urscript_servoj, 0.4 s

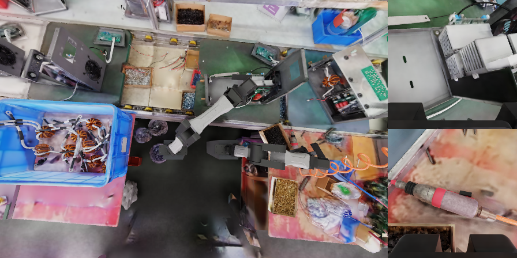R joints -99 87 64 -35 -18 -29, -23 -551 106, 22 -54 -81, -91 -42 3, 7. L joints -52 115 113 -48 -1 -42, 294 -221 197, 41 -51 -76, -27 -86 43, 33. Camera 40 84 898, 12 -4 -99, 0 -100 4
servoj([-1.7209, 1.5206, 1.1146, -0.6121, -0.3061, -0.5069]) # right
rq_move(231) # right
servoj([-0.9008, 2.0104, 1.9804, -0.8310, -0.0092, -0.7287]) # left
rq_move(140) # left

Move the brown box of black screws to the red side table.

servoj([-1.9129, 1.5581, 1.1865, -0.6503, -0.1126, -0.4491]) # right
rq_move(255) # right
servoj([-0.6831, 1.9141, 1.9986, -1.0169, 0.1197, -0.4501]) # left
rq_move(133) # left
